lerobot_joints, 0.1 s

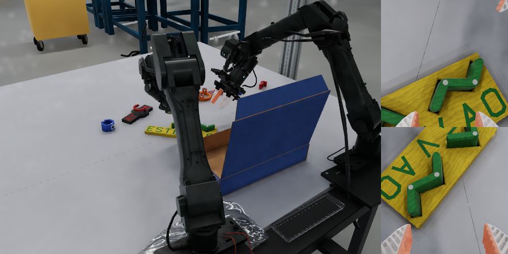R joints 14 124 92 -41 -40 -61, 430 -83 85, 7 67 -74, 98 -16 -6, 51. L joints -14 127 95 -40 41 48, 427 37 82, 3 -69 -73, -96 -23 18, 40. Camera -404 589 625, 71 -48 -51, -56 -83 0
{"right_j1.pos": 13.6, "right_j2.pos": 124.1, "right_j3.pos": 91.6, "right_j4.pos": -40.9, "right_j5.pos": -40.2, "right_j6.pos": -60.8, "right_grip.pos": 56, "left_j1.pos": -14.4, "left_j2.pos": 127.2, "left_j3.pos": 95.5, "left_j4.pos": -39.7, "left_j5.pos": 41.1, "left_j6.pos": 47.7, "left_grip.pos": 44}

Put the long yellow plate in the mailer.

{"right_j1.pos": 12.3, "right_j2.pos": 125.8, "right_j3.pos": 95.5, "right_j4.pos": -41.3, "right_j5.pos": -31.9, "right_j6.pos": -48.1, "right_grip.pos": 67, "left_j1.pos": -15.3, "left_j2.pos": 127.7, "left_j3.pos": 98.2, "left_j4.pos": -42.6, "left_j5.pos": 34.9, "left_j6.pos": 35.4, "left_grip.pos": 46}
